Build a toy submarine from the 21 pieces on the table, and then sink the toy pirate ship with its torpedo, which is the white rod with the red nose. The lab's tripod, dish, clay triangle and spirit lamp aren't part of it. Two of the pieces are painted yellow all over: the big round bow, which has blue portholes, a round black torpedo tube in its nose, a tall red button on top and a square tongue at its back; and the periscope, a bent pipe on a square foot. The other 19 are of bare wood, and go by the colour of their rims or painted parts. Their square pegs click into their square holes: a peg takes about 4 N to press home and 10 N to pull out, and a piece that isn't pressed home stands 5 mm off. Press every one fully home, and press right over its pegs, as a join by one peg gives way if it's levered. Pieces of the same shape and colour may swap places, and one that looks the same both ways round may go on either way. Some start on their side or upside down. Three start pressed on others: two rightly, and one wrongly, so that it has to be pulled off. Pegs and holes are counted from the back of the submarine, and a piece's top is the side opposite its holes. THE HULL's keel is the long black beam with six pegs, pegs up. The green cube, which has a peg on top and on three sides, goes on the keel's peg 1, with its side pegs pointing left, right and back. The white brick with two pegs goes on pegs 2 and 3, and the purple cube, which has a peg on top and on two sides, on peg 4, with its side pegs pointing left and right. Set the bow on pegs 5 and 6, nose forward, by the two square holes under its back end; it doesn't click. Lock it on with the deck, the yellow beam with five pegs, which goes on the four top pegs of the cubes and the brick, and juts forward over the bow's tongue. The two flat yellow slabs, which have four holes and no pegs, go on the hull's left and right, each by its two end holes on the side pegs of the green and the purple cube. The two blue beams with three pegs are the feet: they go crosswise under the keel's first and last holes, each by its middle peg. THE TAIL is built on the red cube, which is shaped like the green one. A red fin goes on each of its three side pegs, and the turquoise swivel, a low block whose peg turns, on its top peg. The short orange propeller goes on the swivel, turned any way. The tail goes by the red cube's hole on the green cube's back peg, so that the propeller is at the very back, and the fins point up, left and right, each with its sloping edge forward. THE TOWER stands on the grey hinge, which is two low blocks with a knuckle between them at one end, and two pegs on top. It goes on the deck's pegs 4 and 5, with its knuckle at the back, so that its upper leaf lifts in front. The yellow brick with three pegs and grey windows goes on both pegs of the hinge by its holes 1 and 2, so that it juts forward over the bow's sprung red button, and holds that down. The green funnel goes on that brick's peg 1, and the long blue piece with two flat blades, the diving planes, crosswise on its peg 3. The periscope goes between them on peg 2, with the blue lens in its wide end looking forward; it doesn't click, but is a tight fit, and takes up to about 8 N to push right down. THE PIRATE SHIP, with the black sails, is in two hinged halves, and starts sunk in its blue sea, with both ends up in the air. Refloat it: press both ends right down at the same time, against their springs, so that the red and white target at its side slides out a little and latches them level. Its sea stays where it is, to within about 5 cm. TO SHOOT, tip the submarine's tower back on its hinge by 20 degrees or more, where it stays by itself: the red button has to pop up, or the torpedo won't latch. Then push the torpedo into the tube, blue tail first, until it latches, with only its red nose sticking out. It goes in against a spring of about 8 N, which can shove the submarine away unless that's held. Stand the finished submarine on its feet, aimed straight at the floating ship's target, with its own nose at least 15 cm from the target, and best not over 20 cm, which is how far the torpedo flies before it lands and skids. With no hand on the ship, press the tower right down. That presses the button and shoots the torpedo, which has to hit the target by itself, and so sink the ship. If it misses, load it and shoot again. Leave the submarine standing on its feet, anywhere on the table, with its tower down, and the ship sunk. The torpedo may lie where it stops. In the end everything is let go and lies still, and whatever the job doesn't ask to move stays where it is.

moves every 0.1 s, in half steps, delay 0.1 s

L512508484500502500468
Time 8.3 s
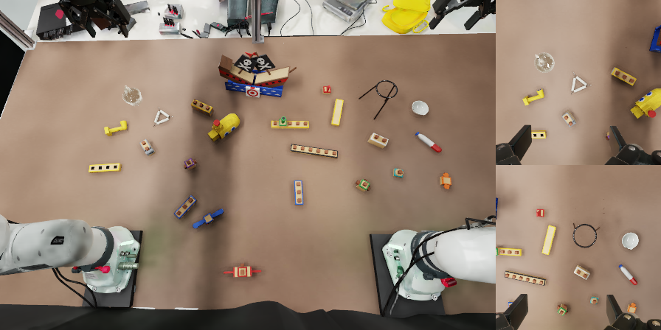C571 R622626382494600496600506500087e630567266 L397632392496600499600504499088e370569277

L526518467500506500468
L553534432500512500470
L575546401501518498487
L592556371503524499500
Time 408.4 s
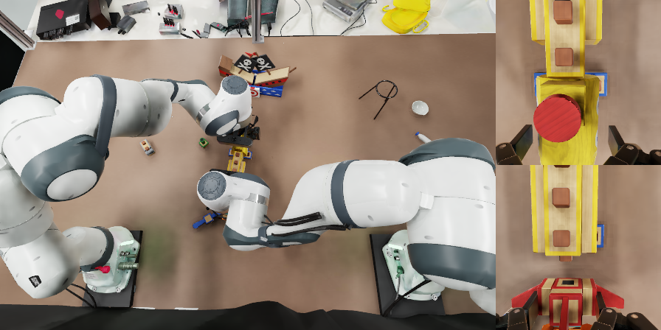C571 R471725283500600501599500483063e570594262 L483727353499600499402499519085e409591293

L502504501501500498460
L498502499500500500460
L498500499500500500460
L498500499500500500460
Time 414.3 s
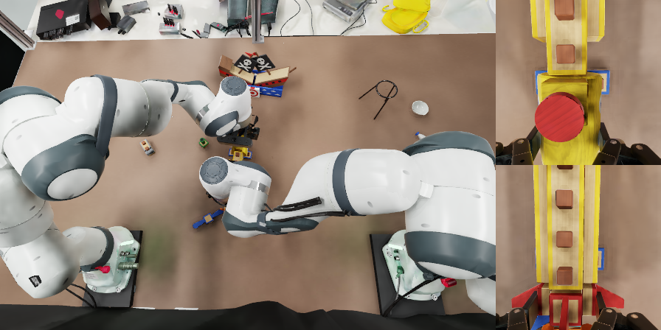C571 R472724291500600500599500484063e571594266 L484728354500600500402500519064e409591293

R506500532503502499490 L496506476
R506500535 L496506473496502502490
R507500530 L496506473
R506500528 L496506473
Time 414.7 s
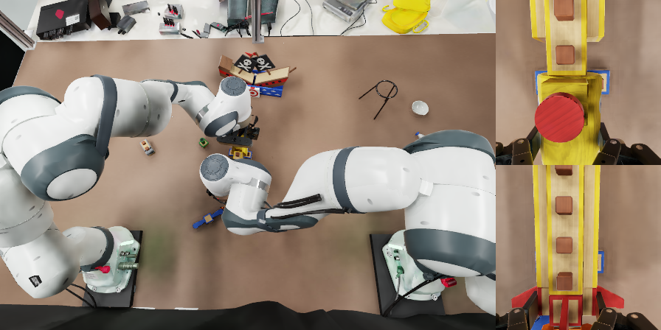C571 R472724293500600499599500483063e571594266 L484728354500600500402500519064e409591293

R506500528 L496506473
R506500528 L496506473
R506500528 L496506473
R506500528 L496506473
R506500528 L496506473
R506500528 L496506473
R506500528 L496506473
R506500528 L496506473
R507500533 L496506469495502504490
R509500539 L497506465495502504490
R509500539 L497506465495502504490
R510500544 L495506459495502504490
R511500550 L496506455493502503490
R510500551 L496506455493500503490
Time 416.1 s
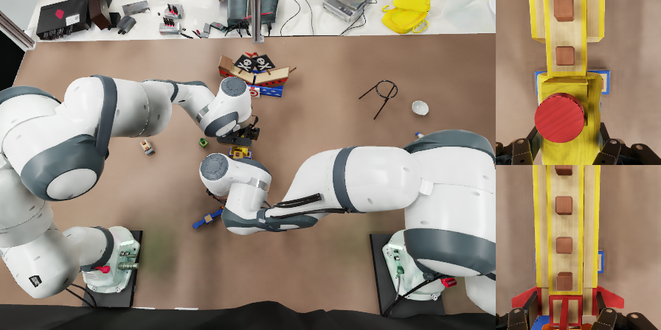C571 R472724293500600499599500483063e571594266 L484728353500600501402500519064e409591293

R510500551506504499490 L496506455493500503490
R510500551507506500490 L496506455493500503490
R510500551504506500490 L496506455493500503490
R510500551502508501490 L496506455492500505490
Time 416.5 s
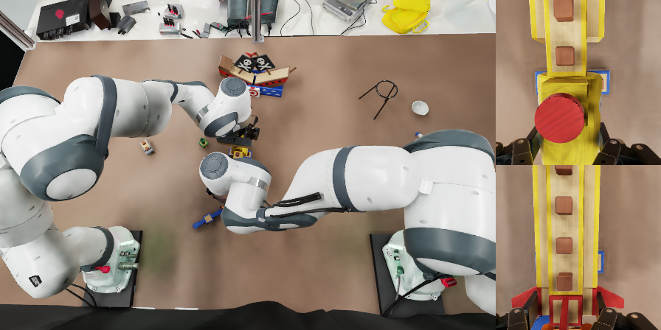C571 R472724293500600498599499483063e571595267 L484728353500600501402500519064e409591293

R511500550502504501490 L496506455492500505490
R513500551502500501490 L496506455492500505490
R513500551504498500490 L496506455492500505490
R513500551507496500490 L496506455492500505490
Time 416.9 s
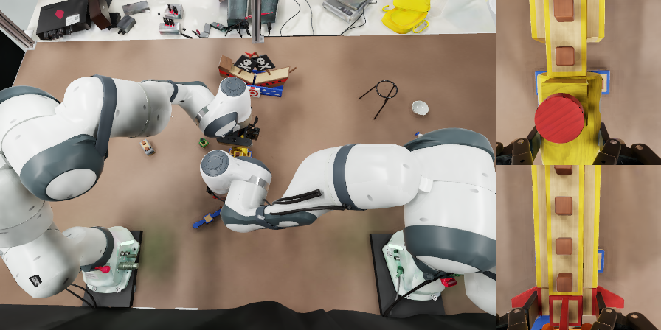C571 R472723293500600496599500483063e571595267 L484728354500600501402500519064e409591293

R513500551510498499490 L496506455492502505490
R513500551513498499490 L497506453492502505490
R511500550513500499490 L497506453492502505490
R511500550510502499490 L497506453492502505490
R511500550510502499490 L497506453492502505490
R511500550510502499490 L497506453492502505490
R511500550510502499490 L497506453492502505490
R511500550510502499490 L497506453492502505490
R511500550510502499490 L497506453492502505490
R511500550510502499490 L497506453492502505490
R511500550510502499490 L497506453492502505490
R511500550510502499490 L497506453492502505490
R509500541508502498490 L498504463495502504490
R507500533507502500490 L498502470
R505500525 L497502475496502502490
R505500525 L496502476
R504500519504502500490 L497500482
R503500514 L497500486497500501490
R502500508503500499490 L498498492
R502500501500500500490 L498498496500500500490
R500500500 L498498499
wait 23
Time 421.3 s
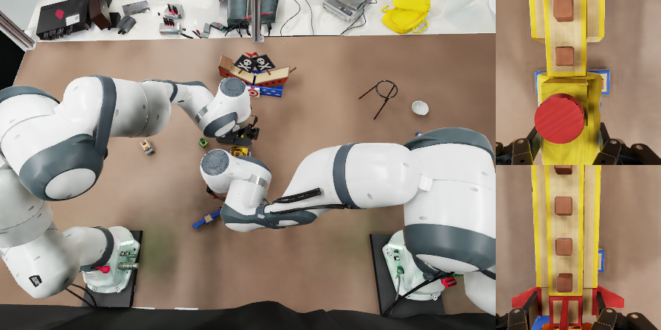C571 R472724293500600496599500483063e571595268 L484728354501600501402500519064e409591293

hold
L499498497500500500518
L501498498500500500518
L501498498500500500518
L503498499500500500512
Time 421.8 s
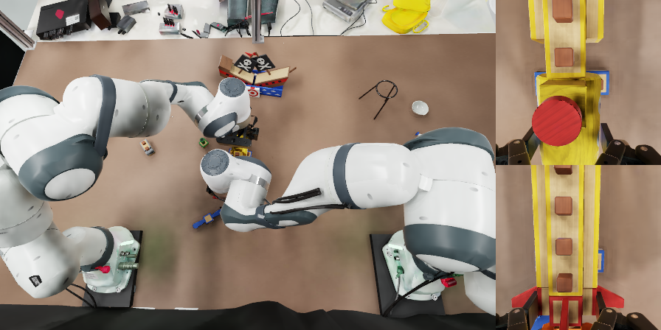C571 R472724293500600496599500483063e571595268 L483728353500600501402500519070e409591293

L505496503
L507498504
L507500504
L507500504
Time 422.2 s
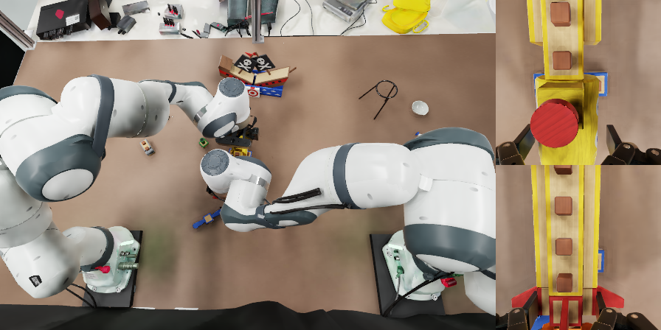C571 R472724293500600496599500483063e571595268 L483727353500600501402500519082e408590293

L507502504
L507502504
L507502504
L507502504
L505502503
L505482503
L504462500
L501418498
L498380496
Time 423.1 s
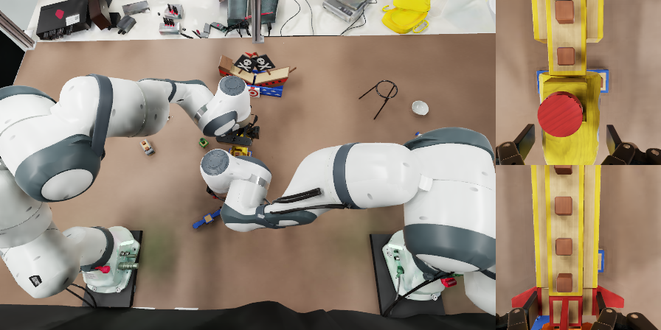C571 R472724293500600496599500483063e571595268 L484726354501600501402500519082e408590293

L461358494498496499474
L426350493498490499474
L373390490498480499476
L334434482497472498492
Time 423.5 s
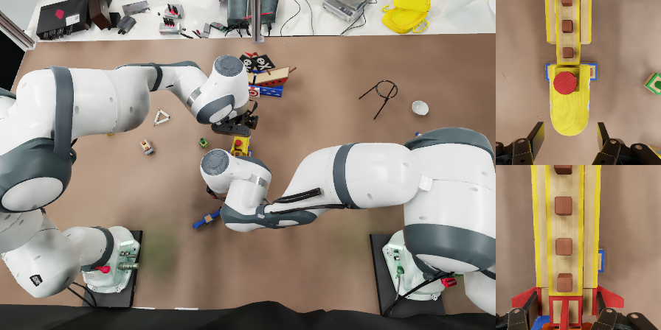C571 R472724293500600496599500483063e571595268 L481706356499600502401499517060e401581287

R500500500500500500518 L310478474495464497500
R500500500500500500518 L301504470495458497500
R500500500500500500518 L306514473497452493500
R500500500500500500513 L312516475500450493500
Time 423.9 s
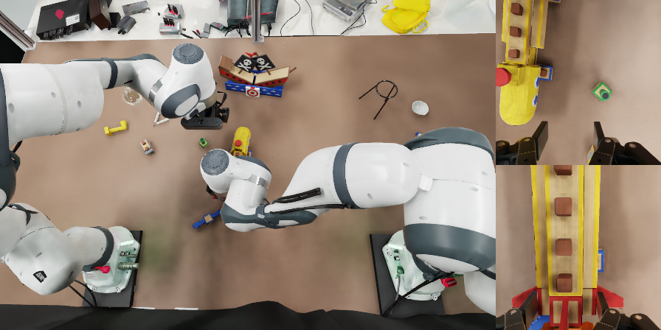C571 R472724293500600496599500483074e571595268 L454700357497600501400497500056e388573279

R499476497 L315512477500450493500
R499454497 L320510477500448493500
R514408504500500500500 L321508479501450491500
R530370512500502500500 L323508480503450492500
